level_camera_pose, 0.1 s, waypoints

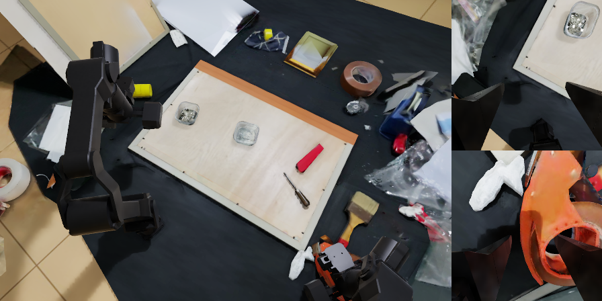R 270 789 6, -4 100 5, 93 1 37, 59. L -249 656 378, -1 99 13, 100 2 -3, 86. Camera 822, 0 91 42, 100 0 0
R567697252496600505593501537059 L438664344499599513600502497086

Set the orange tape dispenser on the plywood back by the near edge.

R567697252496600505593502537025 L438664345498599513600502498086
